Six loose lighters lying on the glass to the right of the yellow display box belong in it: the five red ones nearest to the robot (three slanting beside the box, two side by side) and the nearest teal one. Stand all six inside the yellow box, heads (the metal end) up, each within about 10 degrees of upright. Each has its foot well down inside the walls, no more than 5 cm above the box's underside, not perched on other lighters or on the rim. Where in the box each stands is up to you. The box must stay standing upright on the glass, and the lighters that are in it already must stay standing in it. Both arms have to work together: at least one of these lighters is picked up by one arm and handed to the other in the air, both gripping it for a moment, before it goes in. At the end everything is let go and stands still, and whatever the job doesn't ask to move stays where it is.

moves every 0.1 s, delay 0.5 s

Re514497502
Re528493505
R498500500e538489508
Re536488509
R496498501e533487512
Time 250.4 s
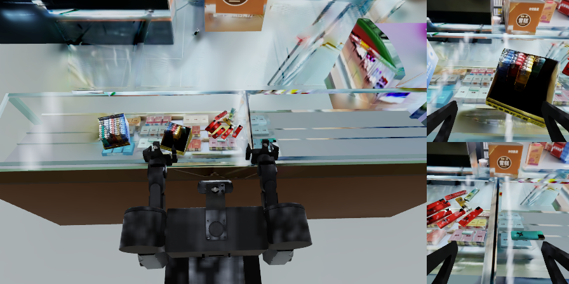C561 R555771399496535593600499505099e573782283 L442771396497536593600498503099e435783279

R496495502e532486515
R497497501e537482517
Re540479518
Re539477520
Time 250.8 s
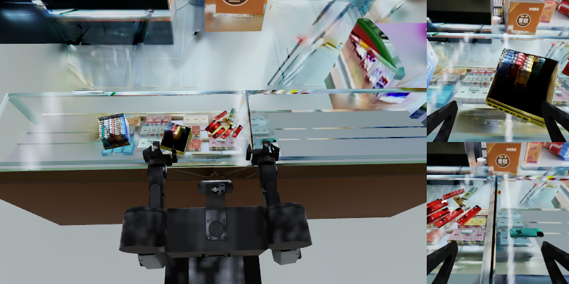C561 R556772398497537593600500503099e582780285 L442771396497536593600498503099e435783279

R499501498e537476522
R501502498e536474523
R502503498e535472525
R504503498e533471526
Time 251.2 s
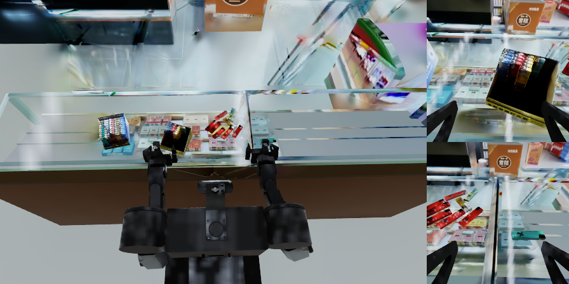C561 R555771399496535593600500504099e592775290 L442771396497536593600498503099e435783279

R503503498e531470528
R504503498e528469529
R504503498e526467530
R505503498e524467531
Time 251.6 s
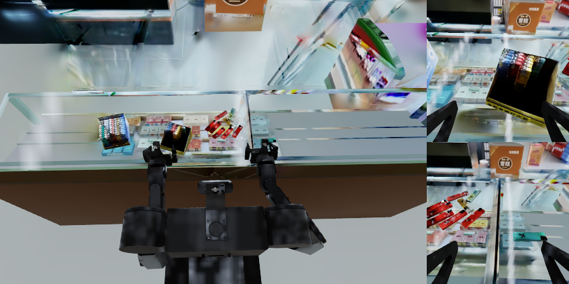C561 R554770399495535594600500505099e602769297 L442771396497536593600498503099e435783279

R505503498e521466532
R506503498e519465532
R507504498e516464533
R507503498
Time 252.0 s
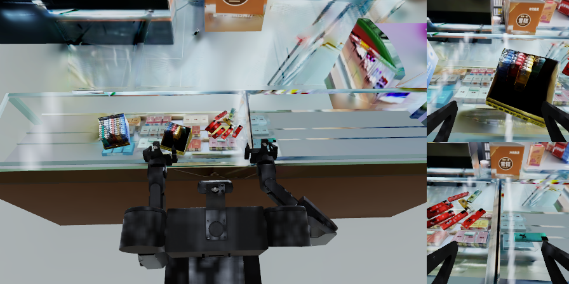C561 R554770399495535594600500505099e611760306 L442771396497536593600498503099e435783279

R507502498
R506504498
R505503498
R505500500
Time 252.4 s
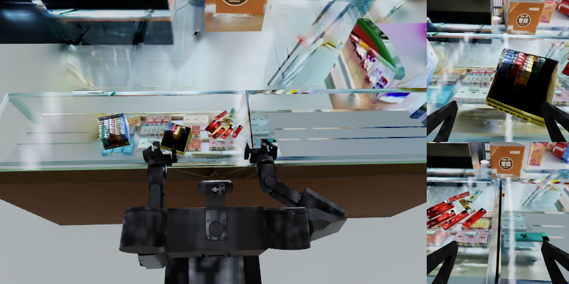C561 R553770399494535594600501506099e616751315 L442771396497536593600498503099e435783279

R503500500
hold
hold
hold
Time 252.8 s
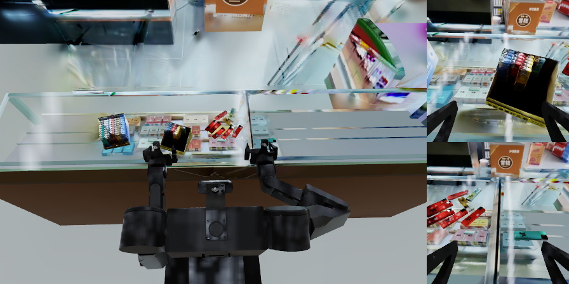C561 R554771399495536593600500505099e618747319 L442771396497536593600498503099e435783279

hold
hold
hold
R496502506498503501500 L500492500500500500460
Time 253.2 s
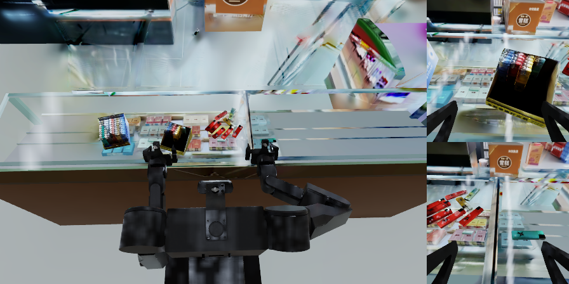C561 R555771399496536593600499505099e619746320 L442771396497536593600498503099e435783279

R491503511496506501500 L500484500500500500460
R480505521494510503500 L501468503501501500460
R471510526491513505500 L502456507501501500470
R476507520495508503500 L501463507503501500486
R479506522495508501500 L502472513499503500500
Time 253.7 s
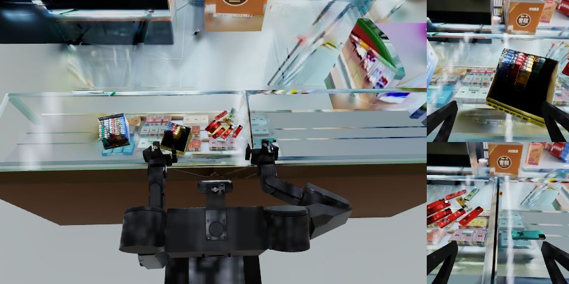C561 R556771399497536593600499503099e617746321 L442772396497537593600498503091e435783280

R485512524490514501500 L503482517492504499500
R481506523496508501500e465508524 L500480517
R474503523496507502460e461508522 L502489521495504500500
R483519518488515504460 L506503523486506499500
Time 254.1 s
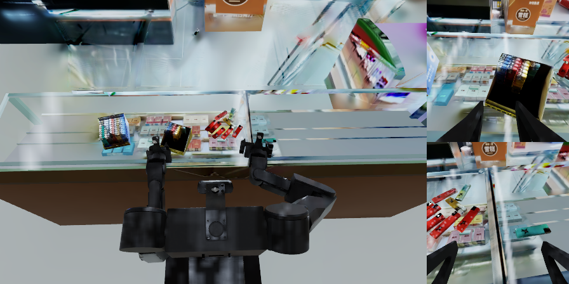C561 R549772406509546589599503488099e607748333 L443763397498540592600498503035e434783286

R488512519494510500460 L501494524493503501500
R478500524496508501473 L504491523493505500500
R483510520491513503489 L507503521487507500500
R485509519494510500500 L502496523493504501500
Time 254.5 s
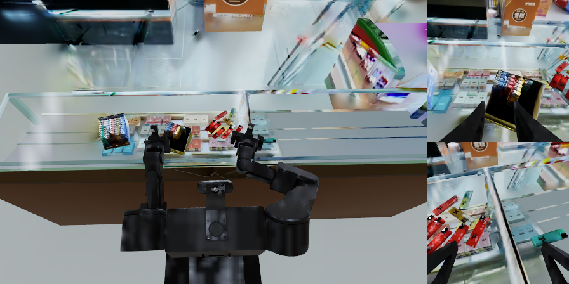C561 R543773413519553583597504475091e594748346 L444755402503546588600495499033e433782299

R483510515495508502500 L500495512
R491512514495508501500 L500505501e486495501
R496512514495509501500 L500507499e484496499
R491507509496505502500e476511497 L498506499498501502500
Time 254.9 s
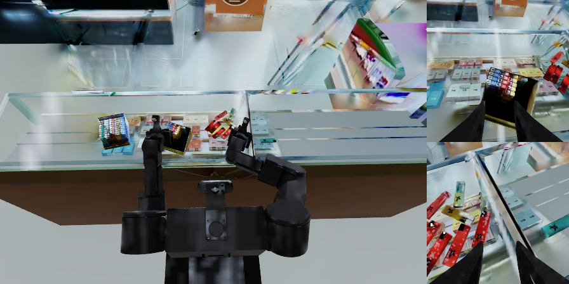C561 R538778419530564571591503459037e582747353 L446755409511560579599492492033e431778311

R493508505498503501500e481518490 L500505499
R497517499497504503500 L501504500
R498525493495502501500 L500504500e490497500
R497518496496501501500 L500503500e487496500
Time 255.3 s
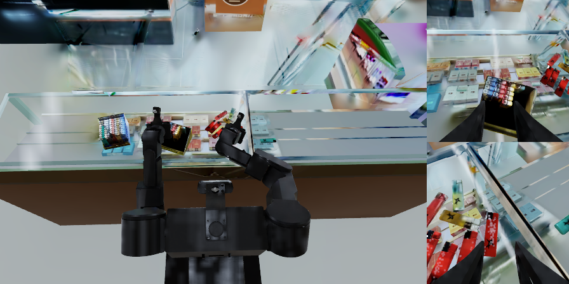C561 R534781425537568563586500450036e570748357 L447752414513562578599492490033e428775318

R496513499e485518487 L498502499
R494515498498501502500e482521484
R492522493495503504500
R496514495497502501500
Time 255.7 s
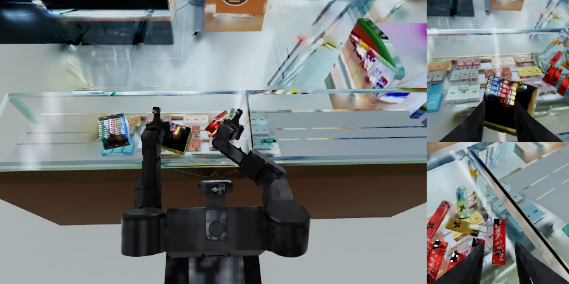C561 R532781429538568562585501447036e564751356 L447753414513562577599491490033e426774318

R498508497 Le491497500
R496506497 Le491497500
R496507497 L498499500
R496507497
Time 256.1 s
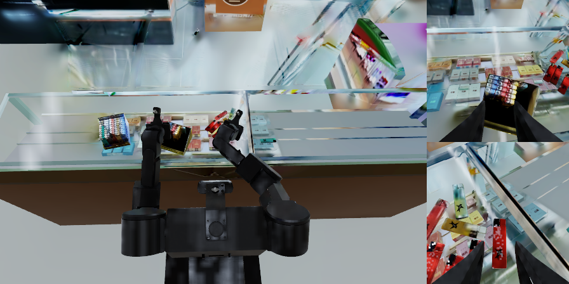C561 R532784430538569562584501446036e562756352 L446753414513563577599493490033e423773318

R496507497
R496506496
R497505497
R499502499
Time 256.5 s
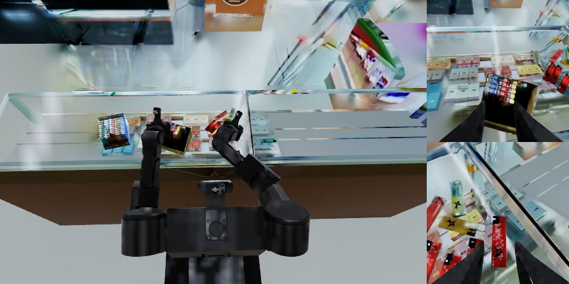C561 R532785429539569561584501446036e561757352 L447754414513563576599492490033e422773318

hold
hold
hold
hold
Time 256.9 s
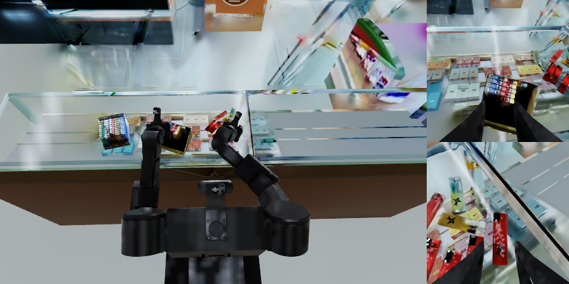C561 R532786429539570560584501445036e560757351 L446754414513563576599492490033e422773318

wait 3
R501505501
R502510501
R502514498
R502514498
R502511500e493510490 Le489496501
R501509500e492509491 Le487495501
R500509498 L497500500
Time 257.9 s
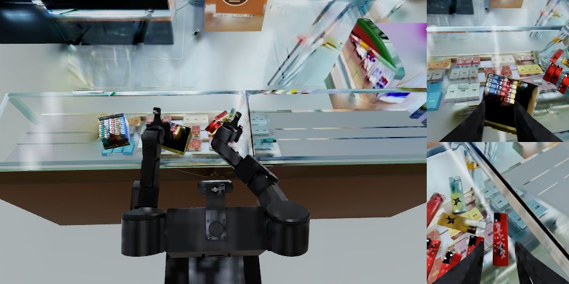C561 R532787429539570561584501446036e559758350 L446754414513563576599492490033e421773318

R501507499
R502506500
R500505500
R499505500 Le489494502
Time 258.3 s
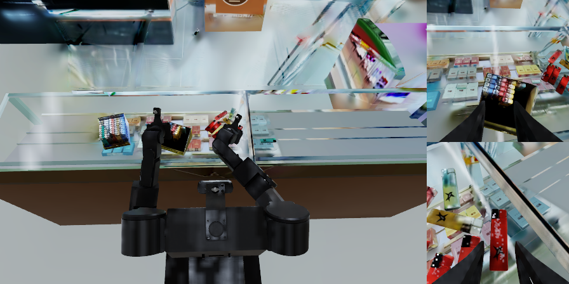C561 R532792429539570560584500446036e557761347 L447754413513564576599491490033e420772318

R499505500 Le487493502
R500505499499500501490
R500505499499500501490
R500503500500500500489
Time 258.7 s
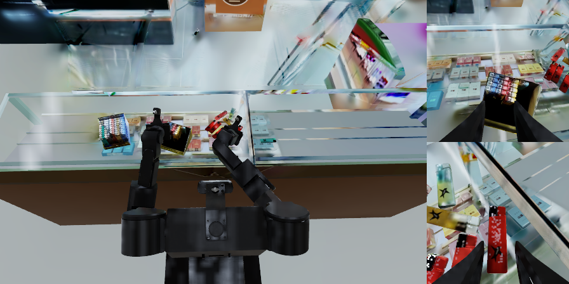C561 R533795429539570560584500445036e556763345 L446755413513564576599493490033e418771318

R500503499499500500495
R500503499
hold
R500502499
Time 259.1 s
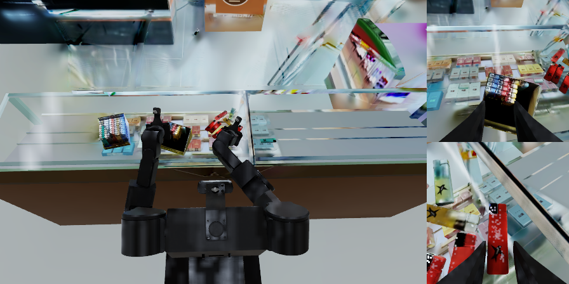C561 R533796429539570560584501445029e555764345 L446754414513564576599493490033e416770318

R500502499499500500491
R500502500499500500491
R500502500500500500492
hold
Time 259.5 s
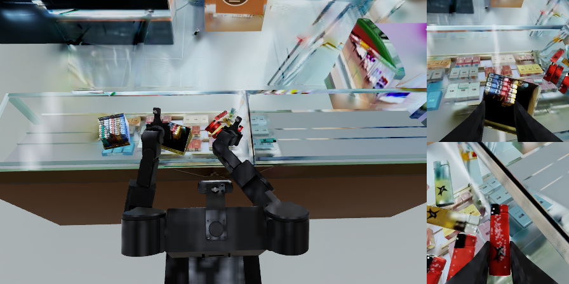C561 R533796429539570560584501445023e555764345 L446754414513564576599492490033e415770318

R500502499
R498489499500499501490
R497476499
R494472500507493502490 Le490494501
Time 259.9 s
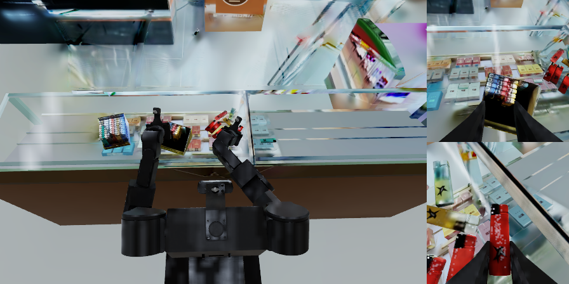C561 R533796429539570560584501445022e555764345 L446754414513564576599492490033e415770318

R496471504513488502490e517511484 Le488493502
R495476499514487506490e519516476
R495482495514488507490
R496479497514487507490
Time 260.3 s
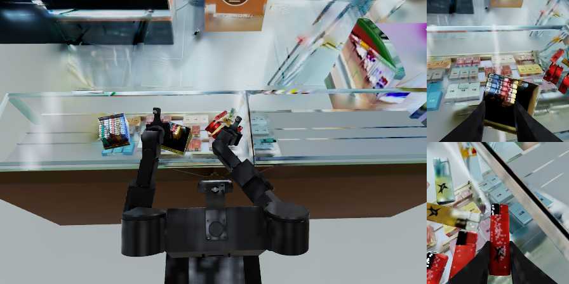C561 R531796428537573557584501445022e555764345 L446754414513564576599492490033e415770318

R496476499515487507490
R497476497515488506490 Le490494502
R496478496514488507490 Le488493502
R497478497514487507490
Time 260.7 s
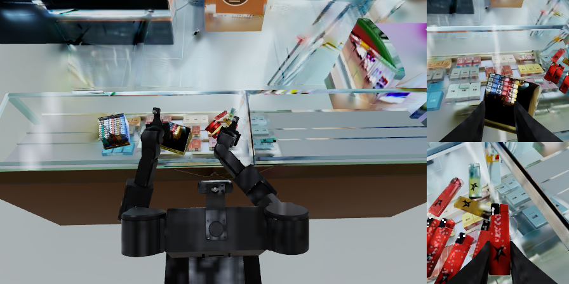C561 R525790427522568570591511461022e560767340 L446754414513564576599493490033e412768319

R499477497514488506490
R500478497514488505490
R498478496514488506490
R499479496514488505490 L508501499498501499500e493493506
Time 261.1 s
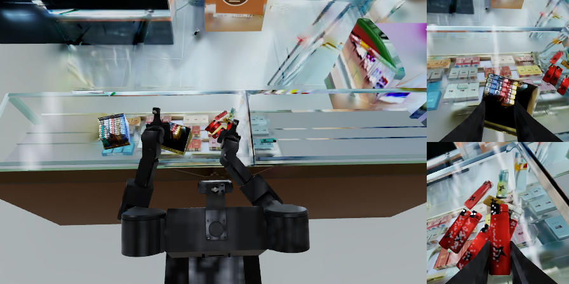C561 R520786425499556583595526484022e566772331 L446754414513563576599491490033e411768319

R498480496513488505490 L515501498496503497500e495492510
R499481496512489505490 L527500497493506495500
R499482497512489505490 L534501496491507492500
R503488499509493502490 L531501498494506494500
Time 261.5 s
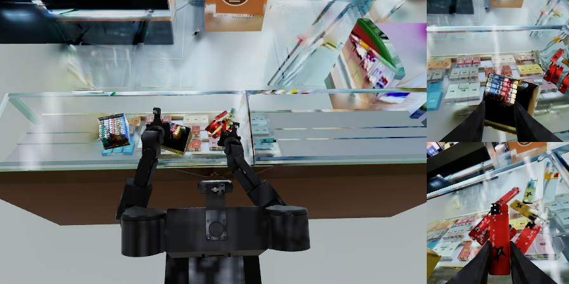C561 R514781424475541588592537509022e573774324 L446754414513564576599492490033e410766319

R505492500508494502490 L533504498492506493500e507494516
R500489498510491504490 L535507497489506492500e504490519
R504491500508494501490 L525504500493505497500
R504491501508493502490 L525505499492505495500
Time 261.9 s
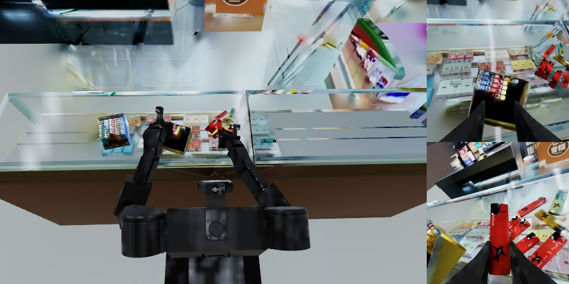C561 R509775421454523586584544533022e579774321 L452754413520568571598486486033e409764323

R497487499510490504490 L534508496488506492500
R502491502508494501490 L532505498492505493500e505490517
R500489502509493502490 L532504499492506493500e500486518
R495486498511489503490 L526507498490506497500
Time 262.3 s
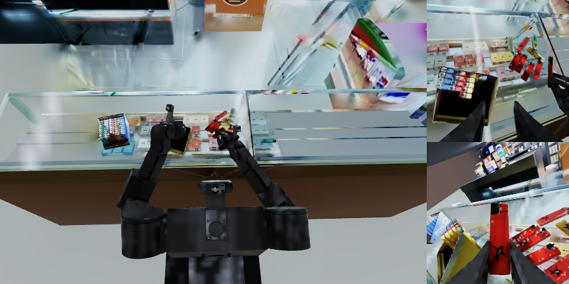C561 R506772419442511581575545548022e583772320 L465753411533571562594474479033e412762329

R498491501507492501490 L520507501491503496500
R501491503507494501490 L526507501493504495500e506492513
R499489500509492503490 L527507500493504495500e503488515
R498491501508493502490 L518507503495503499500
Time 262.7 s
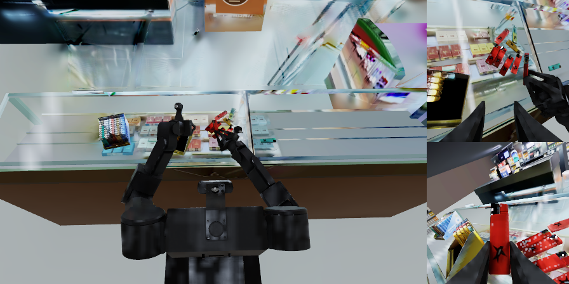C561 R504770417432499574566544561022e586771322 L478754410547573550588461475033e416761335

R502494503505496500490 L510507504495502498500
R503495502503498499490 L509510505496500499500e499490509
R503494502503500498490 L511507507e498487511
R504493502503500498490 L506507507
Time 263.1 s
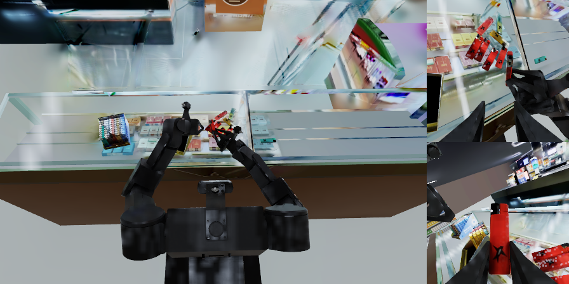C561 R501767415424487563554541574022e587768325 L488754409556574539583451473033e417757340

R503492501503500499490 L499509509
R503492501503500499490 L501511507497500501500
R502493501 L504508506e497490508
R501495500 L505507507e497488509
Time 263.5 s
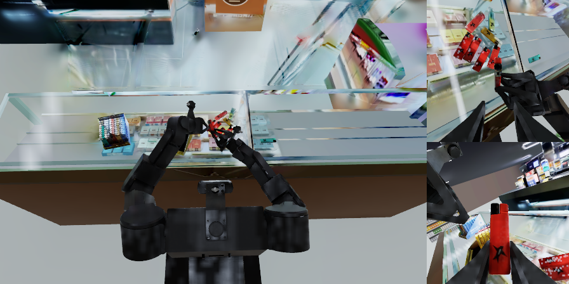C561 R500767415421483558549540578022e587767328 L493755411559573534580447473033e417754343

R499496499 L499507505
R499497499 L495508504498498501500
R499498499 L496508502
L497507501
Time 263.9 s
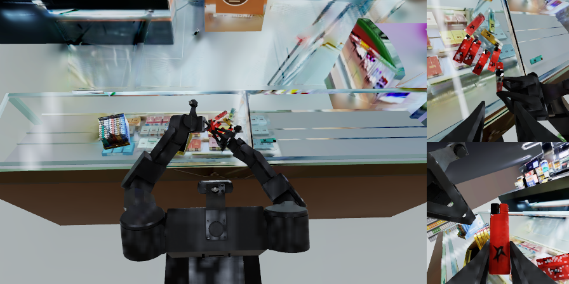C561 R501766416421483559549539578022e587766328 L495756413559573534581447473033e418751346

L497507501
L497507501
L497506501
L498504500
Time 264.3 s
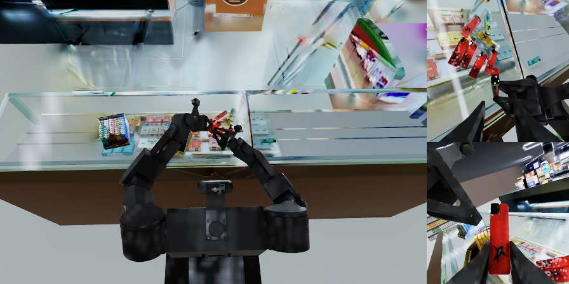C561 R501766416421483558549538578022e588766329 L496756414559573534580448472033e417749348

L499502500
hold
hold
hold
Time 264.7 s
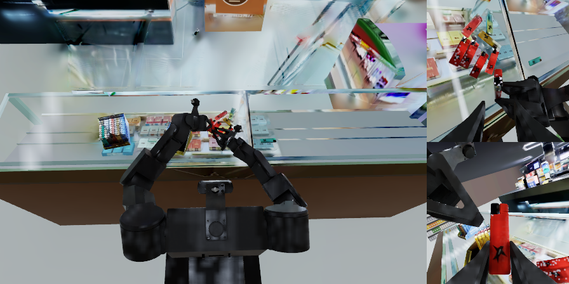C561 R501765416420483558549538579022e588766329 L496757415559574533581448473033e417749348

L507505509
L514509518
L515509516499500500493
L517502511500501499492
R494496496 L511500509500500499489
R491495495501498502490 L506499509500499500494
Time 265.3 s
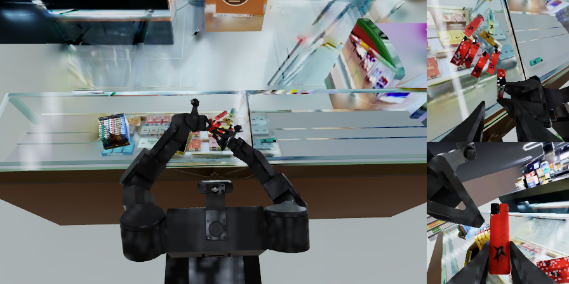C561 R501765416420483558549538579022e588766329 L495758415558574534581448473033e417749348

R490493494501497502490 L504498508501499500477e502494506
R489493494501497502490 L502498507501498500480e501494505
R488492493502497503490 L498500508501497501493
R487491492502496503490 L499499506
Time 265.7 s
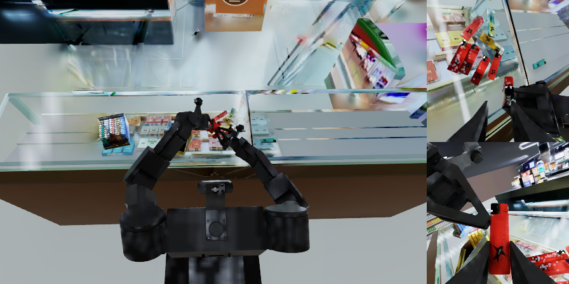C561 R504767418422485561553537576022e589765328 L499762419559575532581448473024e421748350

R487492493501496503490 L499499506
R487491493501497503490 L499499506
R487491493502497502490 L499499506
R487491493502497502490 L499499506
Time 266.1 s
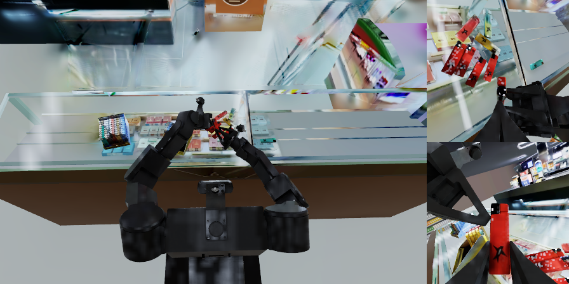C561 R505768418423486562554537576022e589765328 L501761420560574531580447473000e421747351

R487491493501497503521 L499499506
R487491493501497503521 L499499506
R489493495501498502514 L499499504
R499504502 L502495501
R506507504 L502496500
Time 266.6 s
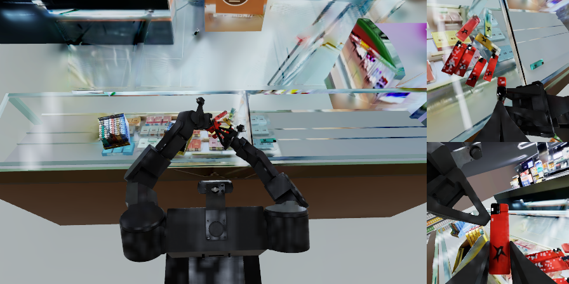C561 R505768418422486561553537576022e589765329 L501762419559574531580447473000e421747351

R505505503 L501497500
R504504503 L501498500
R515507494498502499500 L496489503502500501500
R525509486497503499500 L491481506503500502500
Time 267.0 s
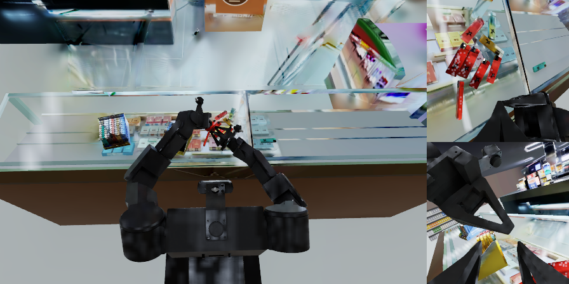C561 R500764415420482557548537579041e588766329 L500762421558575532581448474000e421747351

R523509486495507496500 L482482504509499505500
R516507493492511494500 L471489499514498508500
R501496495492512496500 L466499492515498509500
R497492496493512496500 L468503489515498510500
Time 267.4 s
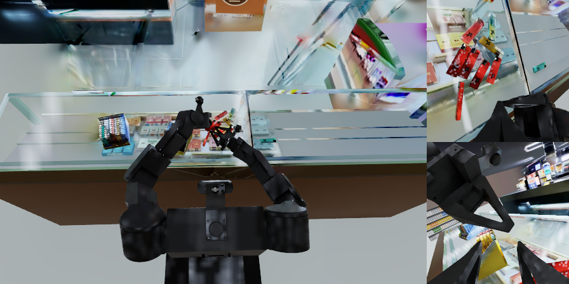C561 R501764415420482558549537579041e588766328 L500762421558575533582448474000e421746352

R492493494493512497500 L471506485514500510500
R492494495492512497500 L472503486515500510500
R493495496491512497500 L469504487514498510500
R495495498492513497500 L471505486513499510500
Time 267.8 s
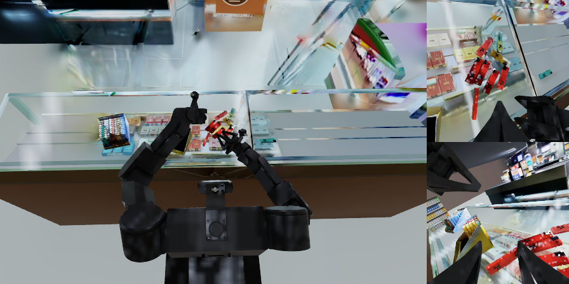C561 R509771414429497570563540566041e592768321 L491754424550573546586460470000e416743351

R493495497492512497500 L476509487512500509500
R492498496491512496500 L478513489510499507500
R491499496491512496500 L488526491505500505500
R489498498491511497500 L495535493501501503500
